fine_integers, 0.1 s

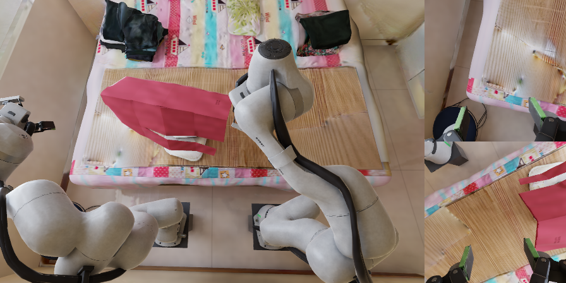R 337 -111 557, 0 0 -100, 33 94 -1, 77. L 323 744 475, 36 21 -91, 35 -93 -7, 88. Camera 3 3 1244, 34 4 -94, 2 -100 -3
33683,-11051,55713,-5276,-30950,82,7659,32269,74436,47483,-28918,-5053,-6023,8759

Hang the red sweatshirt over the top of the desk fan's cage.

33480,-11644,56015,-5143,-30980,93,8735,32255,74418,47491,-28918,-5052,-6014,8760
